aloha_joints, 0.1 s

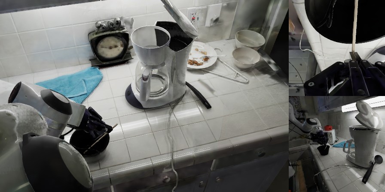R joints -46 -27 59 -152 -25 128 116, 391 -61 114, 0 -67 -74, 100 0 0, 4. Camera -209 3 908, 65 -21 -73, -31 -95 0
[-0.807, -0.471, 1.023, -2.654, -0.434, 2.238, 2.024, 0.05]

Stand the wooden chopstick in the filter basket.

[-0.807, -0.469, 1.023, -2.654, -0.437, 2.242, 2.026, 0.01]
